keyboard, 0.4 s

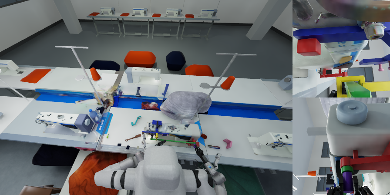R 431 1033 286, -40 -1 92, 0 100 1, 18. L 160 1029 332, 85 1 52, 1 -100 -1, 10. Camera 1210, 0 77 64, 100 1 0

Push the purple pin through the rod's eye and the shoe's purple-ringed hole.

R> s3 z15 L> d3 s12 z14
